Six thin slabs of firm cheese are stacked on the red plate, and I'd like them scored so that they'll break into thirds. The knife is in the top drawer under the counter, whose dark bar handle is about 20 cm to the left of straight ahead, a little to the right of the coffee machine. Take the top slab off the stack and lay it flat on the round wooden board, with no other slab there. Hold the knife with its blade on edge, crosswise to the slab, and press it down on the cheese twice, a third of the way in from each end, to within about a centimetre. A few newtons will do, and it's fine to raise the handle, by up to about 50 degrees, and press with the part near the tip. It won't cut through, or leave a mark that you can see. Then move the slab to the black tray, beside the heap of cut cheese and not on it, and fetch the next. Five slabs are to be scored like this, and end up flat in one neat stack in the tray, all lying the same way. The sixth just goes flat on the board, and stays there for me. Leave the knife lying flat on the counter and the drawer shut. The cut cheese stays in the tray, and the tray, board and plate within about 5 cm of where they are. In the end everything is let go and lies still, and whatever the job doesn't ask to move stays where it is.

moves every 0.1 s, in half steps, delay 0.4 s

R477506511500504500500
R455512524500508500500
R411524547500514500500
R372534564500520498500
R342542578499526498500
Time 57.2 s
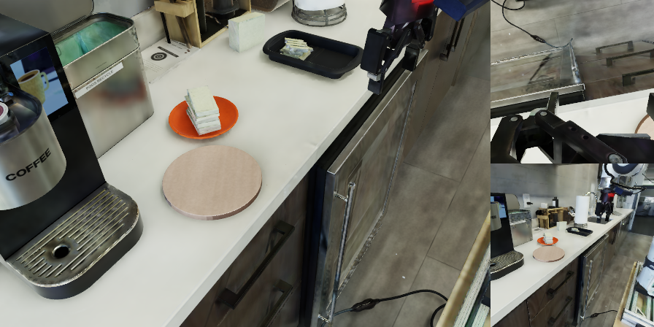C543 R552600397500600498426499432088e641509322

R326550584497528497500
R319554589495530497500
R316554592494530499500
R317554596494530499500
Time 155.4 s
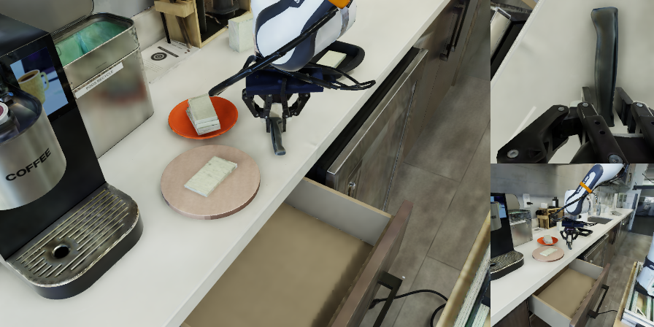C543 R508647432500600500400500501029e578508371

R504480493499502498520
R502462490499502498511
R478438464499512498500
R454420436499522498500
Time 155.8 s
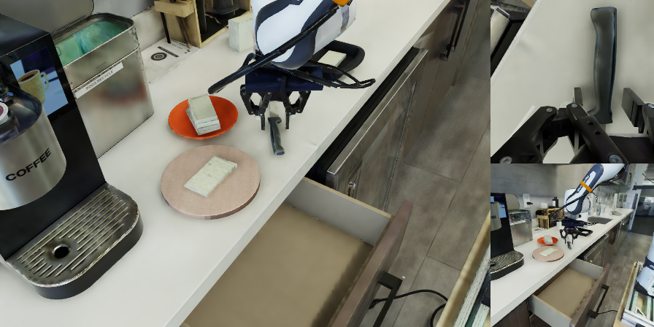C543 R507646432500600501400500501050e579507371

R422430403499536498500
R402444384499548498500
R393470378499556498500
R391490380497562495500
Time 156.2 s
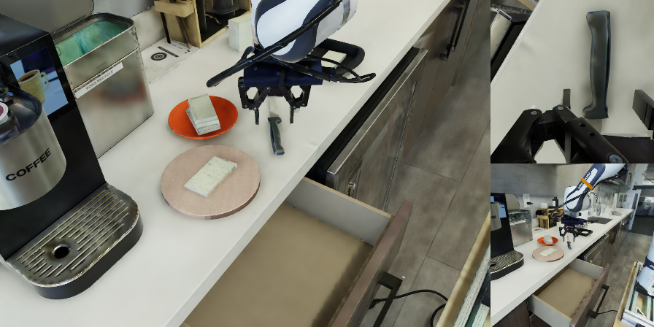C543 R506641430500600501400500503066e581506369

R393502388497564495500
R393508397497564495500
R410514421499552494500
R426516441499542494500
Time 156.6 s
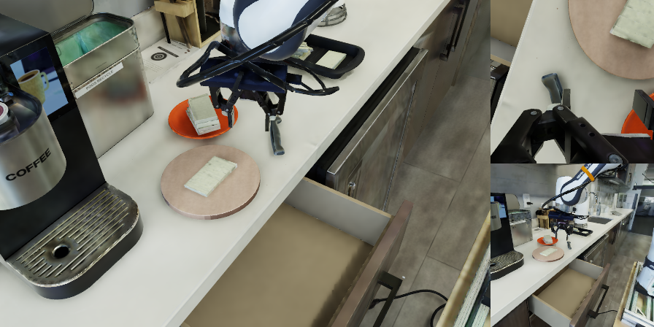C543 R492632413498600501403498524066e583504363

R451516472499528494500
R471514493499518494500
R483512504499510494500
R488512507499506494500
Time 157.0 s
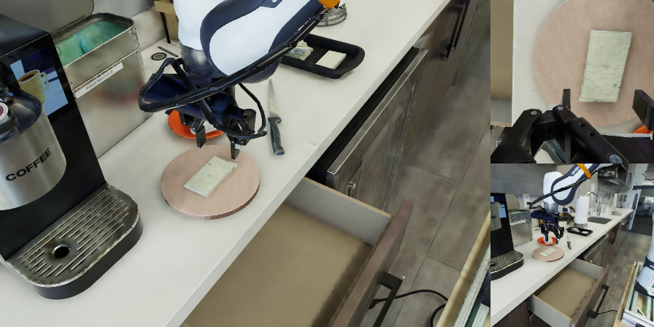C543 R479631396498600500413498550066e578505360

R490510506499506496500
R490512506499504496500
R492510506
R493508504
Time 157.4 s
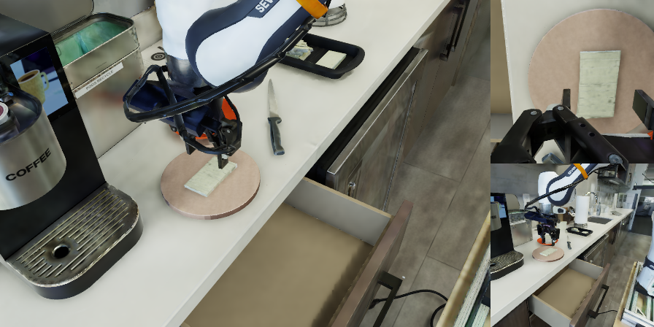C543 R475631393498600500417499556066e575506360

R495504503
hold
hold
R503498497
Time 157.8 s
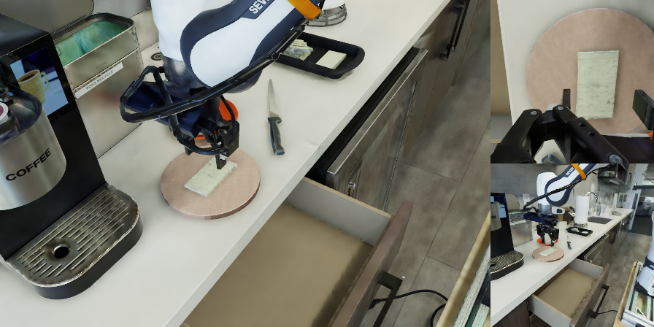C543 R474632393500600500418500558066e574507360

R503498497
R503498497
R503498497
R503498497
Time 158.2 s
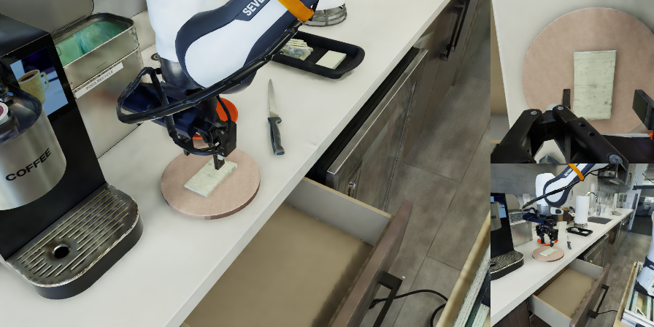C543 R474633394501600500418501558066e572508360

R504498499
R504498499
R504498499
R505498497
R503498497
R504518499
R504540501
R504552501500498500500
R495558503
R488558505
R484554506
R484542506
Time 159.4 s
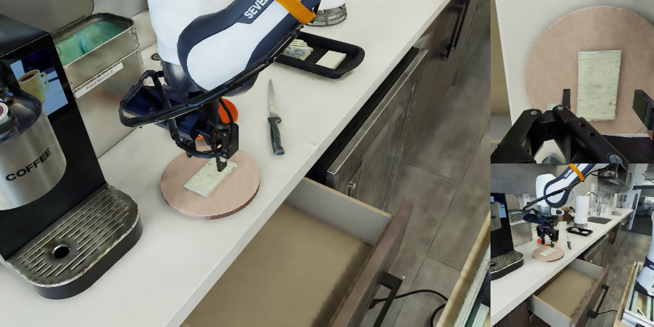C543 R475635393502600500418502558066e572508360

R484528506
R484518506
R484512506
R484510506
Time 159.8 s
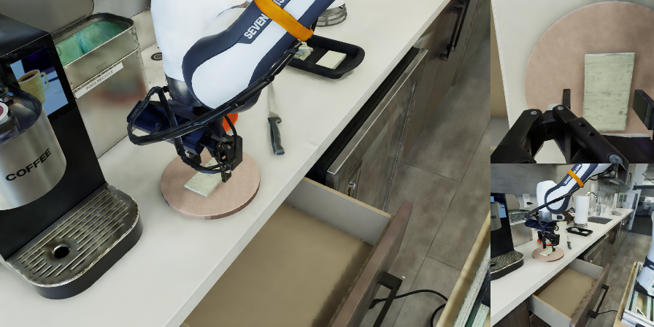C543 R476641393503600500418503558066e569510361

R485510505
R486512505
R491510502
R494508501
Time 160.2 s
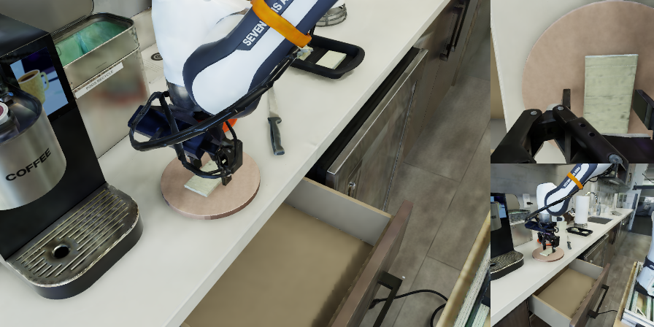C543 R476642393503600500418502558066e568510361

R496502501
hold
R498496501
R498496500
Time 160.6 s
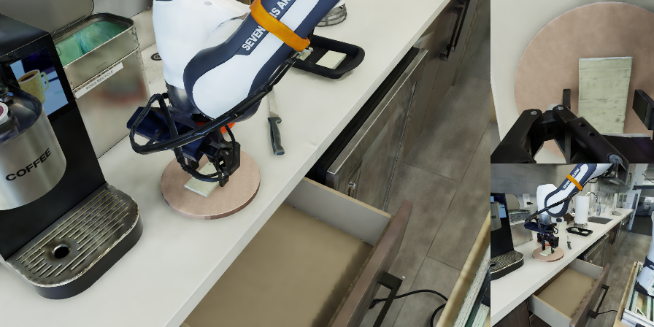C543 R475644394501600500418501558066e567511362

hold
hold
hold
hold
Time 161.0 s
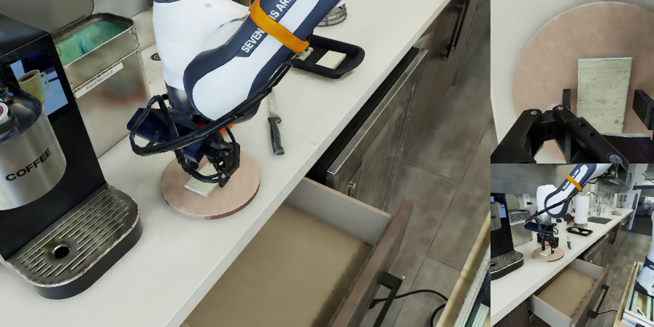C543 R474644394501600501418500557066e567511362

R502500499498500500460
R502498499498500500460
R502498500498500500460
R502498500500500500460
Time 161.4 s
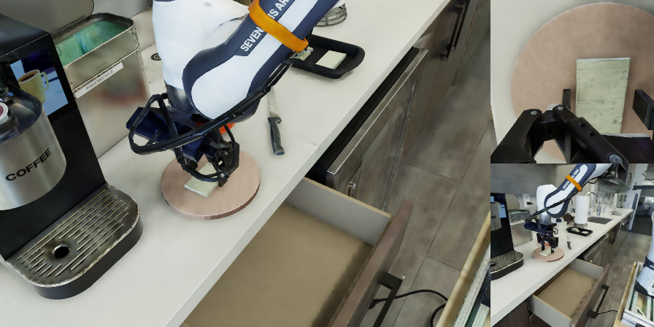C543 R474644394500600500418500557066e567511362

R502500500500500498460
R502500500500500498460
R502500500500500498460
hold
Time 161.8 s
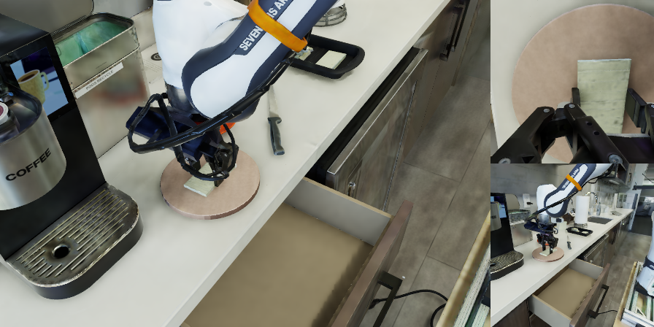C543 R474644394500600500418500557049e567511362

R507476506
R510454511
R535428545
R558408577
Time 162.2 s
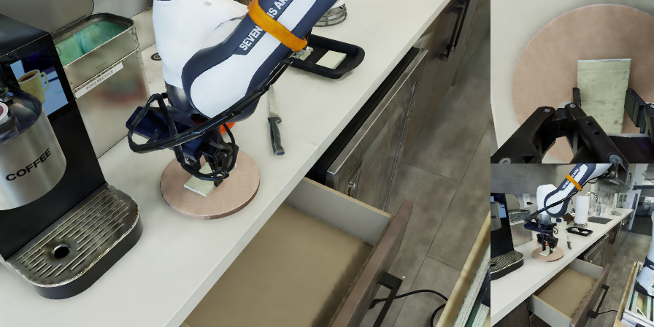C543 R474644394500600500418500557048e567511362

R586418613
R604436634
R617464639
R620486633
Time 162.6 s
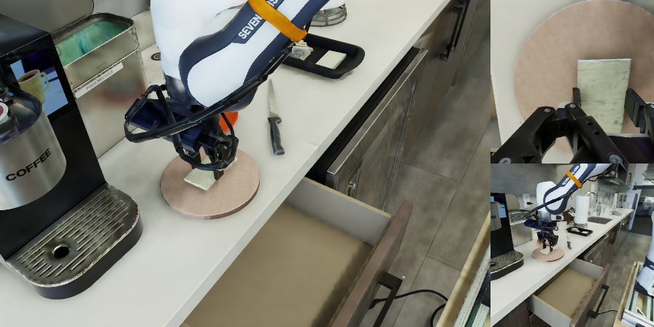C543 R475639397501600499418501557048e569510362

R618496629
R612498625
R606496626
R603496627
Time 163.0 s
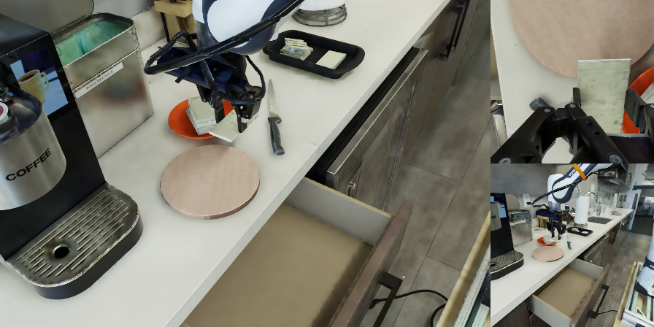C543 R488630418501600500418501557048e577506365

R601496629
R598496634
R594498640
R591502643
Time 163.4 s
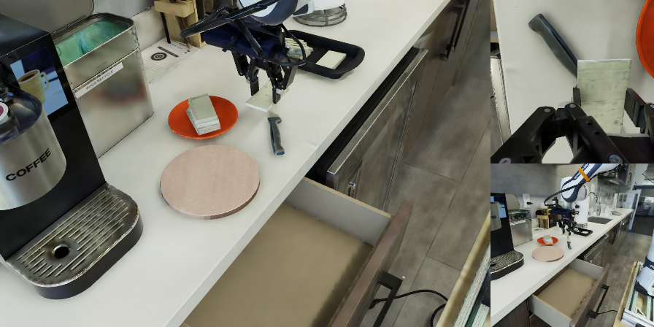C543 R505630440502600500418502557048e581506369

R591504645
R589506646
R585514645
R581522643
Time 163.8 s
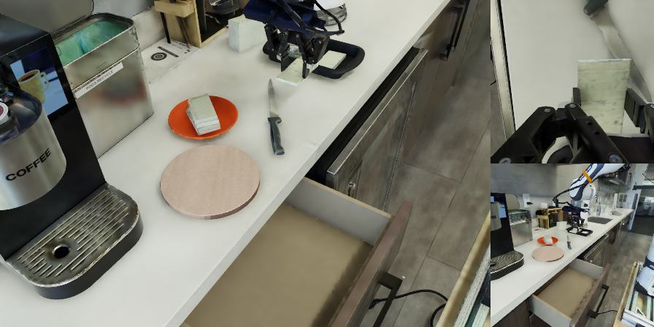C543 R522629460501600500418500557048e584507374

R563532616
R544540591
R520534556
R501522529
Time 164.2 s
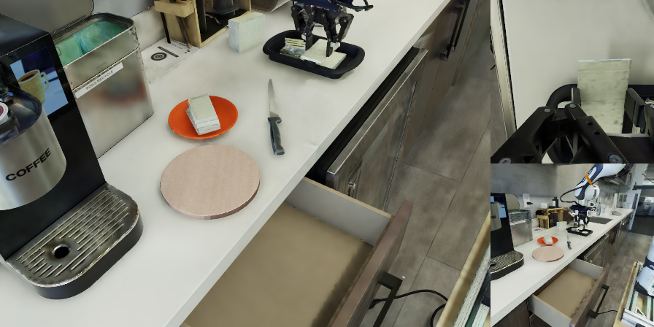C543 R537629481500600500418500557048e582511382

R492510515
R492502508
R493498504
R495498503
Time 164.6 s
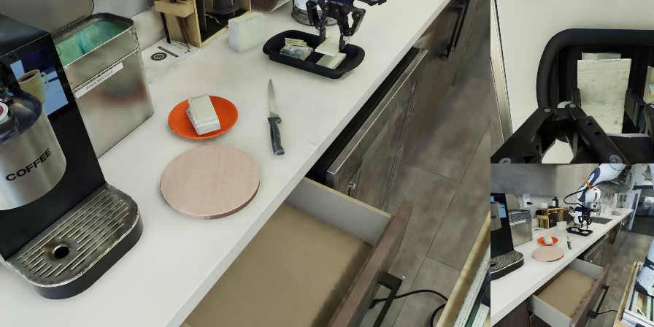C543 R546634493501600500418501557048e580516390

R496500501
hold
hold
hold
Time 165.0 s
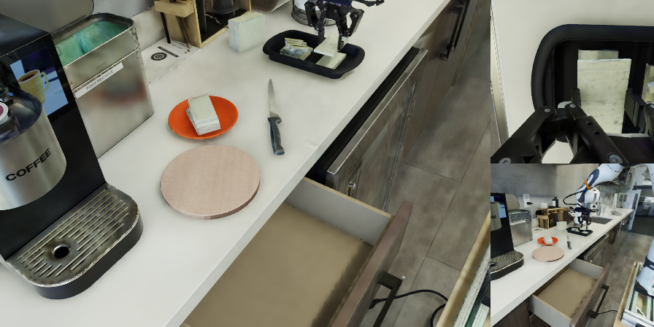C543 R545634494501600500418501557048e579517391

hold
hold
hold
hold
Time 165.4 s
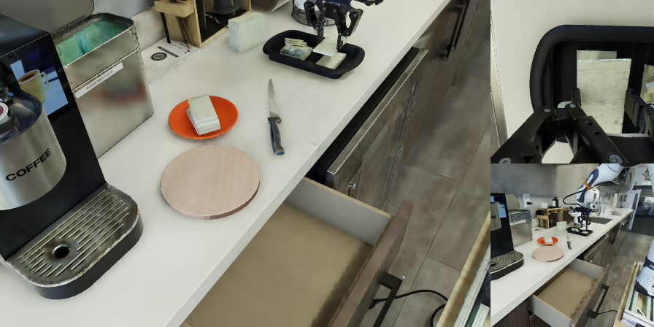C543 R545634494501600500418501557048e579517391

R502518500
R502536500
R502544500
R501546502
R500540508
R500534510
R502522511
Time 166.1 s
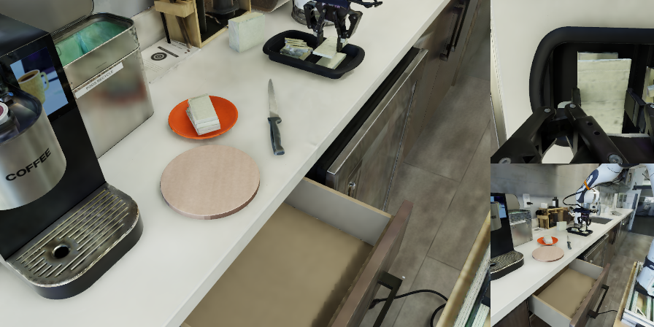C543 R544636494501600499418502557048e578518392

R502514511505500503490
R502506511505500503490
R502502511505500503490
R500502510505500503490
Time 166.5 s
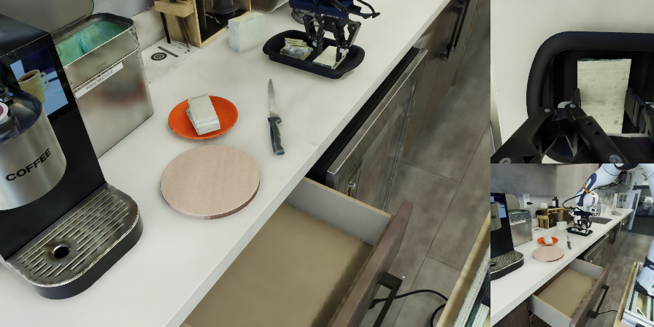C543 R544642493502600497418503557048e577520394

R500502510506500501490
R501502506
hold
R502504499
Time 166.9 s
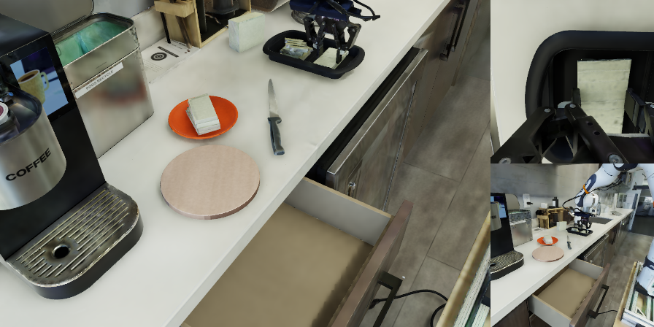C543 R545643493501600497418503557048e577521394

R503502497
R503502497
hold
hold
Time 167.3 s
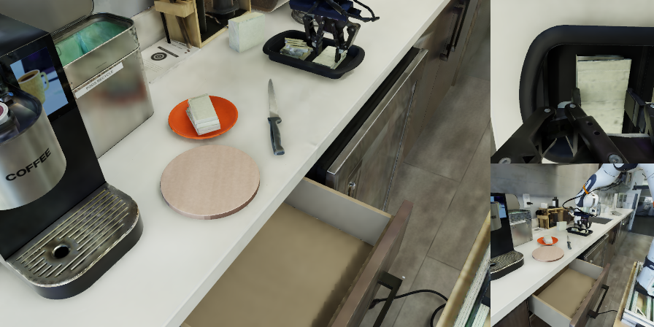C543 R544643495501600499418501557048e577521394

hold
hold
hold
hold
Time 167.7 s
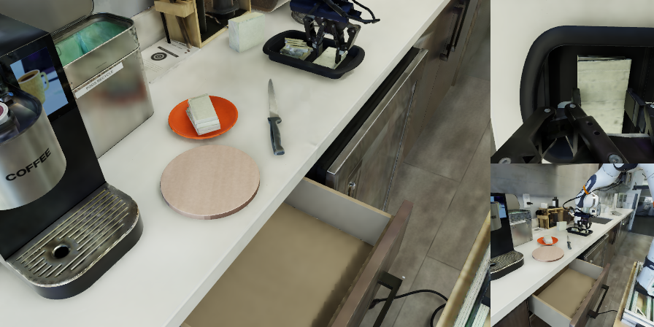C543 R544644495501600500418501557048e577521394

R500496498500500500518
R500496498500500500518
R500494498500500500518
R500494498500500500511
R500470498
R500448498
R478412480500490500500
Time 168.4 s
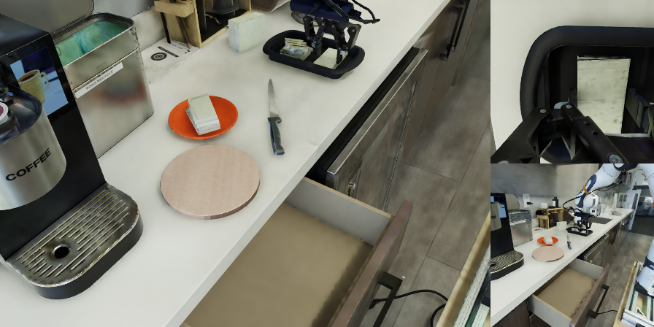C543 R544644495501600500418501557058e577521394

R458384461499482498500
R420386430497468497500
R391398406495458497500
R372436391495452495500
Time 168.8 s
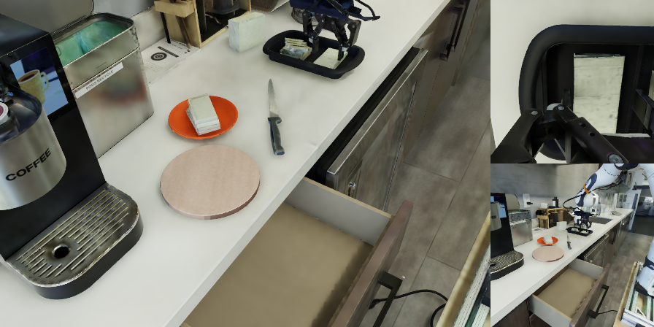C543 R544641495500600501418499557065e577519393

R369470385495450495500
R369494385496448493500
R375504386496448493500
R376504390497448493500
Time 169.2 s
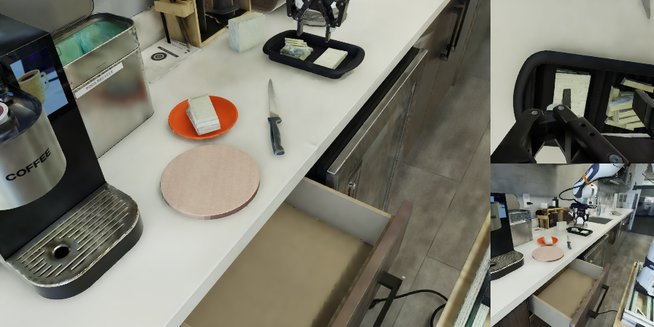C543 R531625488498600502410498544065e579514386

R375502394497448493500
R372500400499448494500
R368498405499448494500
R369508411500450492500
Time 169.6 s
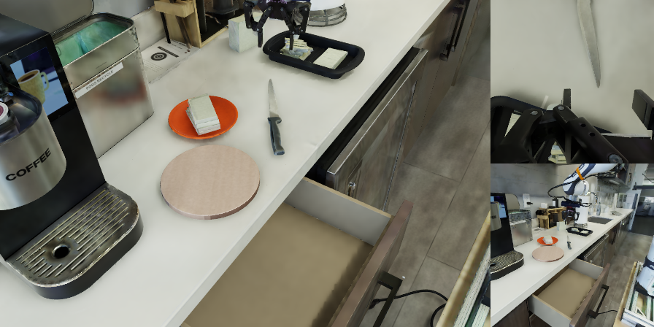C543 R508622471498600501402498519065e576512380

R369520418500454492500
R395532440500464492500
R419540460500474492500
R458534486500484492500
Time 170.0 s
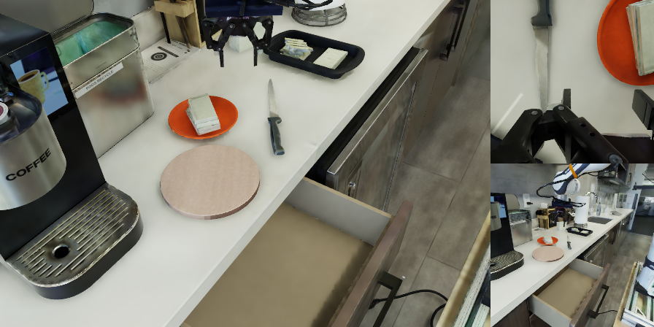C543 R487622453497600501400497493065e572513377

R481524504500492492500
R495514513500496492500
R499506512500498492500
R502504511500498492500
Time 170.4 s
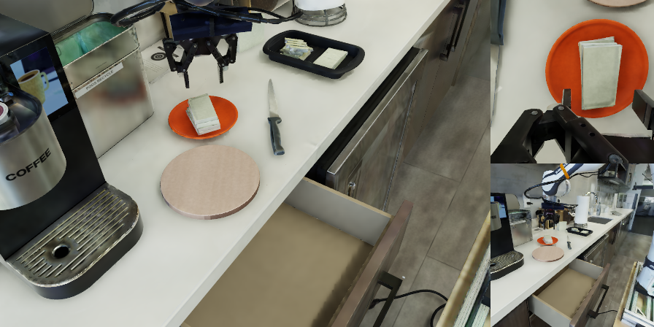C543 R471624441497600500403497476065e566516375

R504506511500498492500
R502506509499498494500
R501506506
R499504504
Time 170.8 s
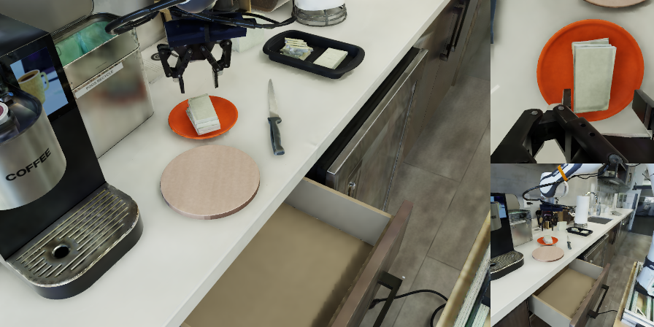C543 R469626441498600500403498474065e564518376

hold
hold
hold
R503498497
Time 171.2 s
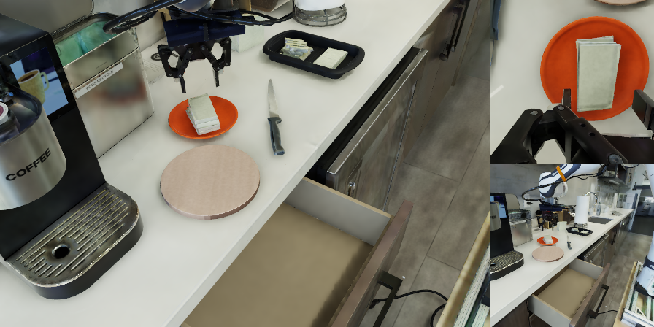C543 R470627442500600500404500473065e562519377

R503498497
R504500499
R504500499
R502500499
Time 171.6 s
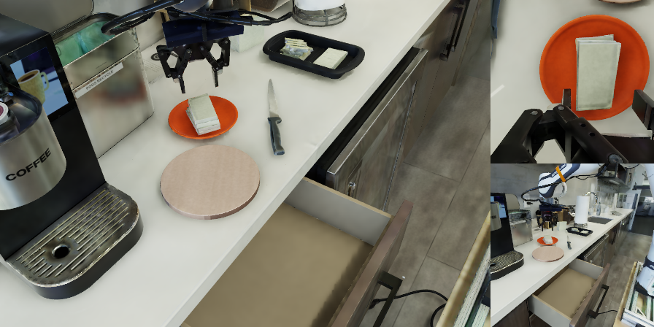C543 R469627442501600500404501473065e562520377

R503500497
R503500497
R500522492500504500500
R498544489500508500500
R498554489500508500500
R493560494501510502500
R488556499503508505500
R487552503503508505500
R487536503503508505500
R487522503503508505500
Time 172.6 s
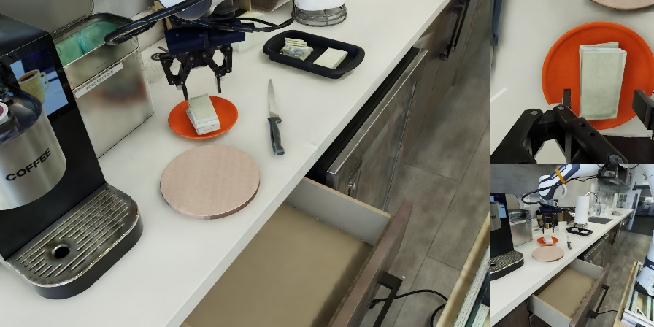C543 R471631441503600499404502473065e561521377

R487512503503508507500
R487506503503508507500
R487504503501508506500
R489506504501508504500
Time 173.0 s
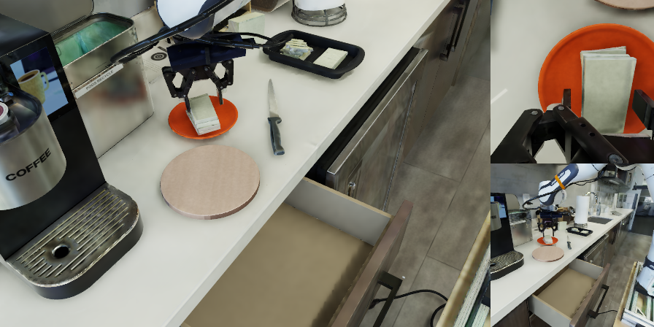C543 R471638440503600499404503474065e559523378

R489506502501506504500
R492506500
R494504499
R497502497
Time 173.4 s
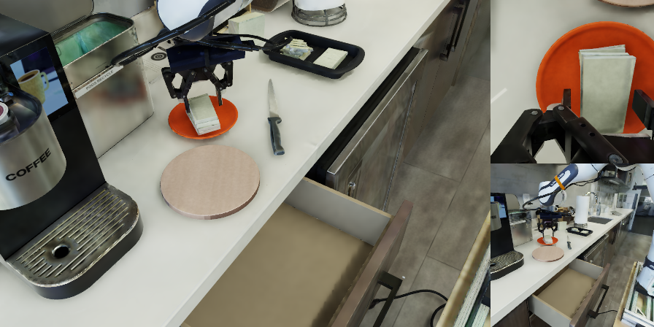C543 R470638441503600500403502475065e559523378

hold
hold
hold
hold
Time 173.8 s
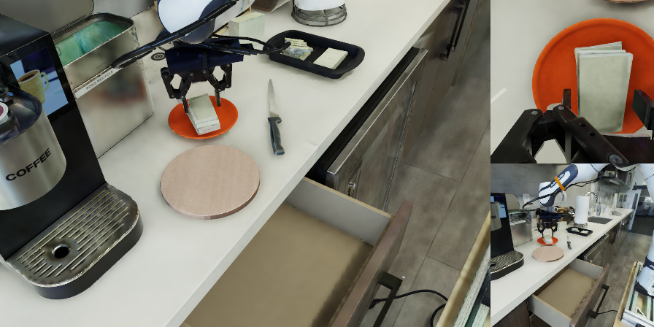C543 R469639441501600501403501477065e559523378

R500498500500498500460
R500498500500498500460
R500498500500498500460
R500498500500498500460
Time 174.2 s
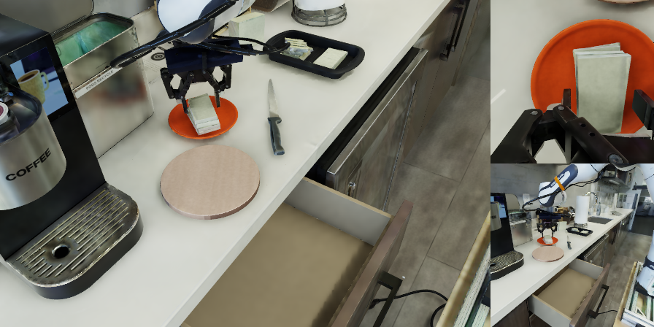C543 R469639441501600500403501477065e559523378

R500498500500498500460
R500498500500500500460
R500498500500500500460
R500498500500500500460
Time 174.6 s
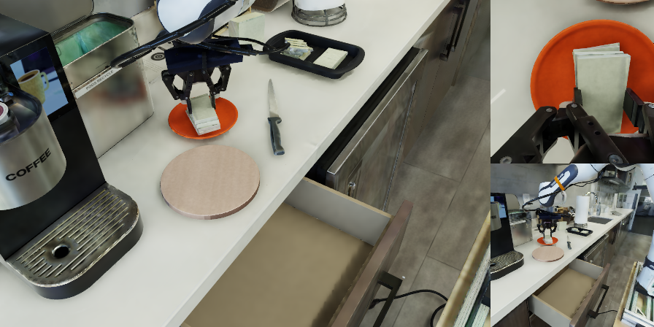C543 R469639441501600500403501477045e558523378

R502478490500502500490
R503458480500506500490
R509450434500528500490
R520448388498548500490
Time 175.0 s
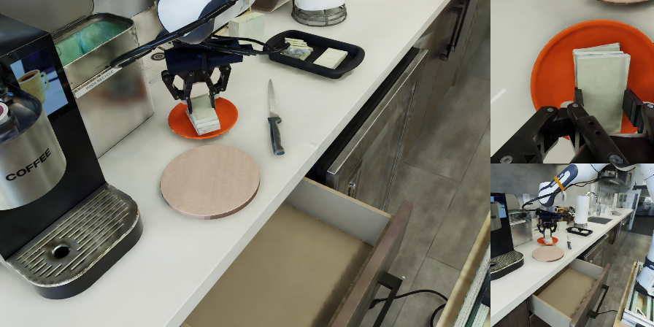C543 R469639441501600500403501477044e559523377

R532460357497568497490
R538472347497580497490
R540484355498586500490
R542492366500588500490
R542504376500584500490
